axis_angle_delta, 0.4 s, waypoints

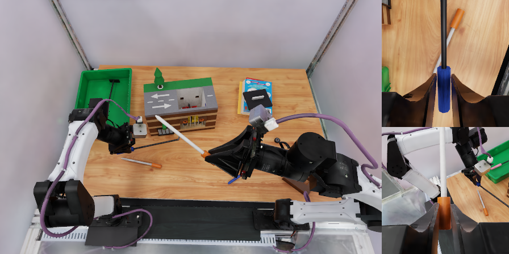R 61 -24 454, 27 96 0, 92 -26 -29, 16. L 217 254 151, 11 -55 -83, -98 -19 -1, 16. Camera -164 19 960, 51 1 -86, 2 -100 0

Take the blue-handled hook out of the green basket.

right position: 0.0 0.0 0.0; rotation: 0.28 -0.81 -0.52 0.1; gripper: 0.0
left position: 4.9 -3.6 -9.2; rotation: 0.28 -0.11 -0.95 19.4; gripper: 0.0
